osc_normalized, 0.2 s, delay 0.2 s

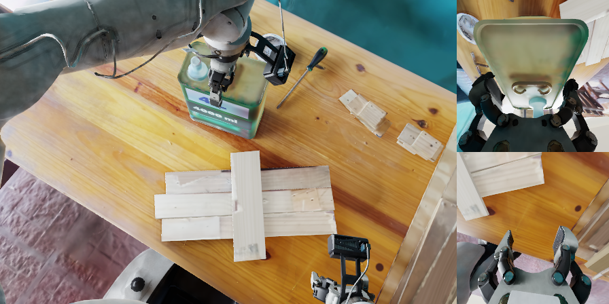R 297 -223 95, 32 14 -94, 39 -92 0, 85. L 536 178 199, 0 -1 -100, -98 -19 0, 120. Camera 242 2 878, 22 13 -97, 50 -86 0

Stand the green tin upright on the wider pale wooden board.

[0.000, 0.000, 0.000, 0.000, 0.000, 0.000, -0.42, 0.000, 0.005, -0.020, 0.000, 0.000, 0.000, -1.00]
